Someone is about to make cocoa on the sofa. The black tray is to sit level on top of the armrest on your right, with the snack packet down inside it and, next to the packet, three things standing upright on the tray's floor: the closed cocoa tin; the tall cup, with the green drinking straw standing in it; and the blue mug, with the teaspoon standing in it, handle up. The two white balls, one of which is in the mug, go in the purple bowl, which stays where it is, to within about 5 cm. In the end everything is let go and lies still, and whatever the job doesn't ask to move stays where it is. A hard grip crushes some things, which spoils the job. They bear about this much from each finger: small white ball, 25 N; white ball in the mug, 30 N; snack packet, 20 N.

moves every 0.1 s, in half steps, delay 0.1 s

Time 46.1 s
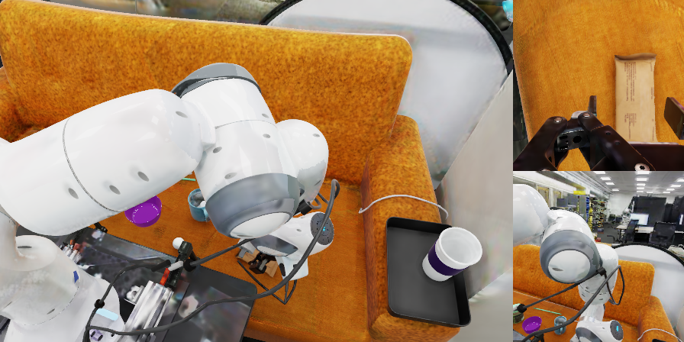C553 R497745361461589522548500588066e490580320

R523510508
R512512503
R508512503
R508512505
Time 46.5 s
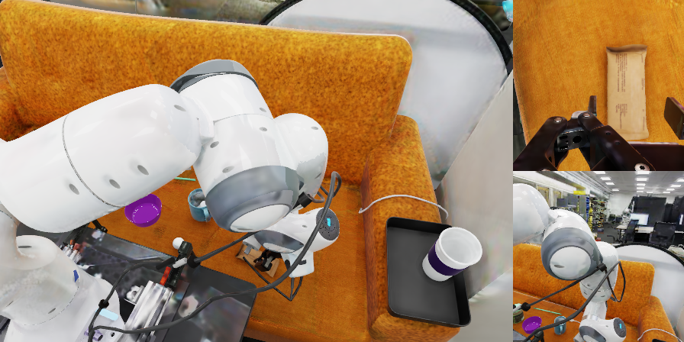C553 R499745361461590521548500588066e489580322

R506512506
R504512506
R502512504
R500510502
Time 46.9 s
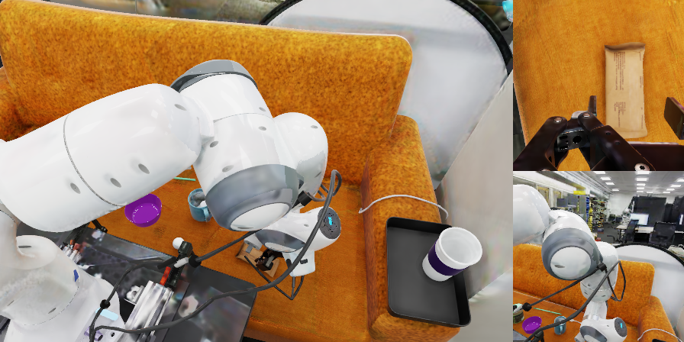C553 R500745362461590521549501587066e489581322

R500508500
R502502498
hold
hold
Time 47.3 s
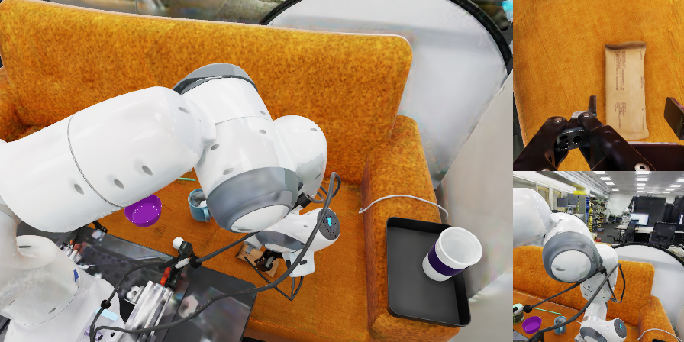C553 R500747361461590521549501587066e489582323

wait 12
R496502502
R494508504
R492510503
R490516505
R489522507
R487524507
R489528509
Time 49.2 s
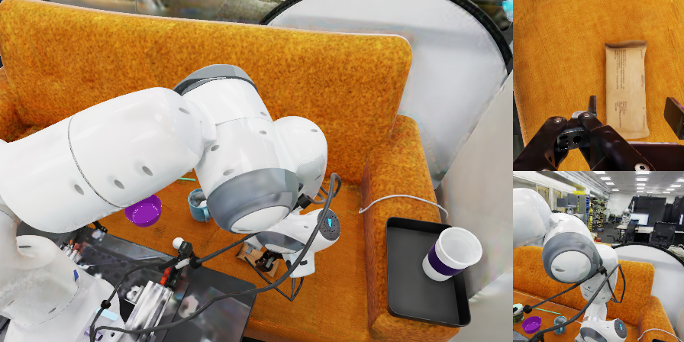C553 R500747361461590521549501587066e489582322

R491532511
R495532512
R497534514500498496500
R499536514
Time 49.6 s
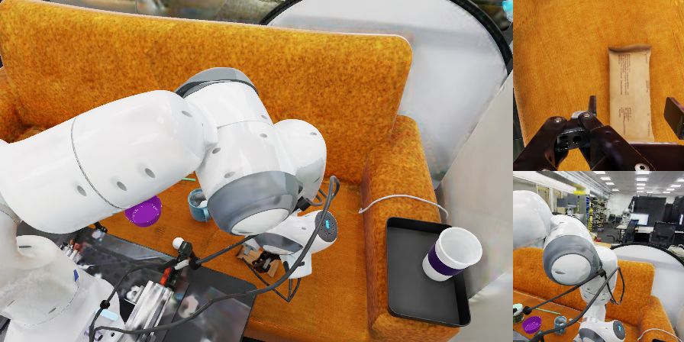C553 R498748361460589520549502587066e489583323

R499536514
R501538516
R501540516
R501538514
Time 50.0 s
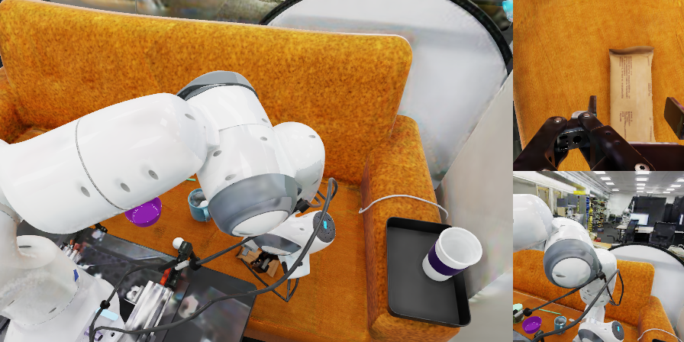C553 R497750362459589520548502587066e489585323

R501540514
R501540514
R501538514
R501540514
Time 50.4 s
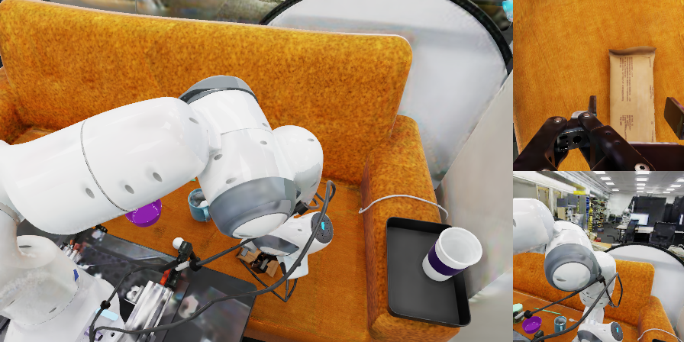C553 R496753362459589520548502588066e489588324

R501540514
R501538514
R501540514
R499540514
